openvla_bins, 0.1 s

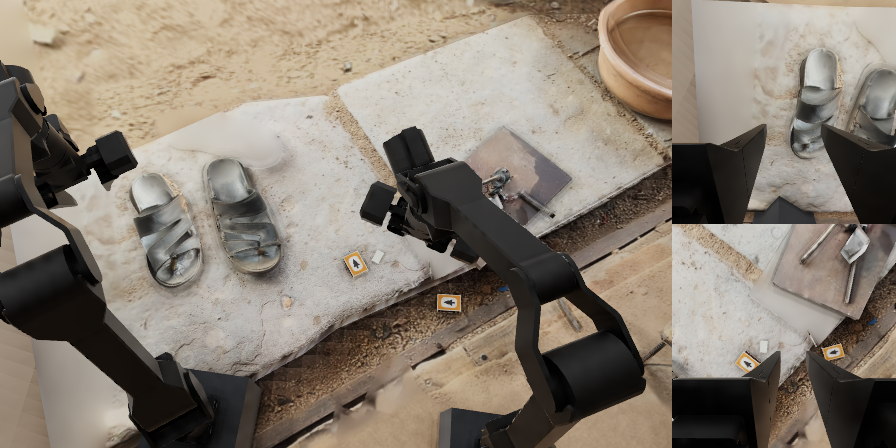R 136 12 831, 8 19 98, 91 39 -15, 23. L -392 -48 809, -4 33 94, 87 -45 20, 50. Camera 905, 0 -42 -91

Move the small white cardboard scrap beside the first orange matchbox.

117 135 143 118 128 136 71 128 128 127 128 128 128 147
